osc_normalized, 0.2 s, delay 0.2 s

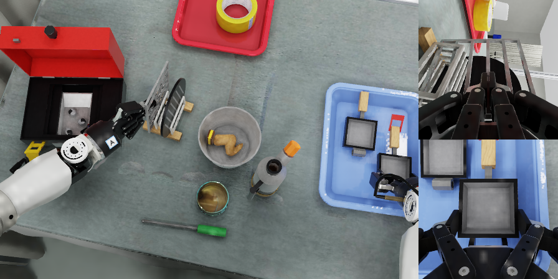R 473 -419 58, 53 3 -84, 6 -100 0, 76. L 510 175 112, 82 -55 -16, 17 -3 99, 5. Camera 156 -42 1052, 30 6 -95, 21 -98 0

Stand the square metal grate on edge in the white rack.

[0.000, 0.000, 0.000, 0.000, 0.000, 0.000, 0.21, 0.000, 0.002, -0.006, 0.000, 0.000, 0.000, 1.00]
